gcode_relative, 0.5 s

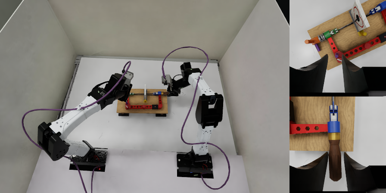R 399 -151 96, -3 71 -71, 100 5 1, 34. L 319 106 203, 65 -28 -71, -40 -92 -1, 30. Camera -108 -23 984, 47 2 -88, 5 -100 0

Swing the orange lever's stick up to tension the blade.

T1 G91 G1 X-0.6 Y2.7 Z0.2 A-0.2 B-0.4 C0.1 S13.6
T2 G91 G1 X0.0 Y0.0 Z0.0 A0.0 B0.0 C0.0 S29.9
